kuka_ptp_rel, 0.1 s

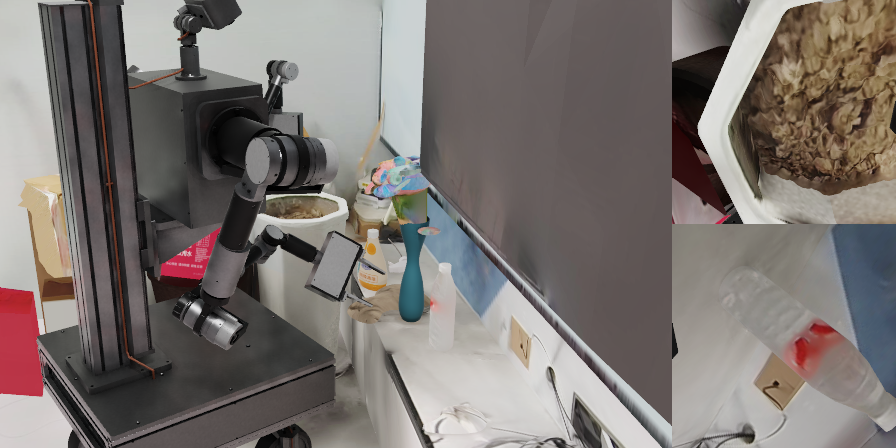R joints 81 -112 -123 -87 102 -66 132, 388 -158 149, 74 -41 -53, 64 23 73, 82. L joints -128 -103 90 -110 17 147 -36, 469 417 322, 0 -2 -100, 68 -74 1, 82. Camera -706 -1507 952, 55 76 -34, 81 -59 0

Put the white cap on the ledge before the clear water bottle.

L: PTP_REL {A1 -0.71, A2 -0.34, A3 2.72, A4 2.96, A5 -2.76, A6 -2.81, A7 3.36}
